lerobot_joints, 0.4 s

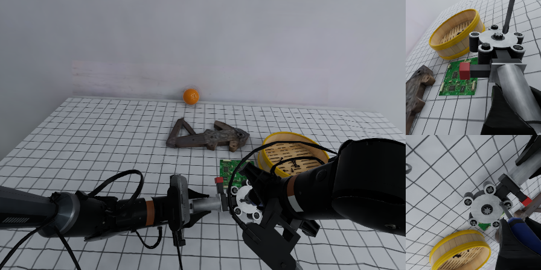R joints 57 73 -60 -17 63 -78, 202 -85 181, 44 18 -88, 52 75 41, 20. L joints -32 95 -25 45 -49 13, 235 12 89, 34 -86 -39, -88 -14 -46, 29. Camera 23 30 512, 74 -2 -68, 1 -100 4
{"right_j1.pos": 57.0, "right_j2.pos": 73.0, "right_j3.pos": -60.0, "right_j4.pos": -16.8, "right_j5.pos": 63.1, "right_j6.pos": -77.7, "right_grip.pos": 20, "left_j1.pos": -31.8, "left_j2.pos": 95.3, "left_j3.pos": -25.1, "left_j4.pos": 44.6, "left_j5.pos": -49.4, "left_j6.pos": 12.7, "left_grip.pos": 29}

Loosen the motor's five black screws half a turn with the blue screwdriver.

{"right_j1.pos": 60.1, "right_j2.pos": 69.9, "right_j3.pos": -52.1, "right_j4.pos": -16.1, "right_j5.pos": 54.5, "right_j6.pos": -13.7, "right_grip.pos": 0, "left_j1.pos": -31.8, "left_j2.pos": 95.3, "left_j3.pos": -25.1, "left_j4.pos": 44.6, "left_j5.pos": -49.4, "left_j6.pos": 12.7, "left_grip.pos": 0}
